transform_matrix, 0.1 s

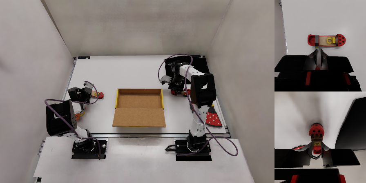R 382 -282 40, 4 -2 -100, 97 -23 4, 23. L 340 375 40, 83 -5 -55, -22 -95 -24, 12. Camera -209 2 946, 54 2 -84, 1 -100 -2
right matrix: 0.227 0.973 0.040 0.382 0.974 -0.226 -0.016 -0.282 -0.006 0.042 -0.999 0.040; gripper: 0.023
left matrix: 0.508 -0.216 0.834 0.340 -0.319 -0.946 -0.051 0.375 0.800 -0.240 -0.549 0.040; gripper: 0.012

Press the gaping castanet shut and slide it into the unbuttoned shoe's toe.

right matrix: 0.219 0.975 0.046 0.384 0.976 -0.219 -0.009 -0.280 0.001 0.047 -0.999 0.041; gripper: 0.024
left matrix: 0.514 -0.219 0.829 0.338 -0.320 -0.946 -0.052 0.375 0.796 -0.239 -0.556 0.039; gripper: 0.000
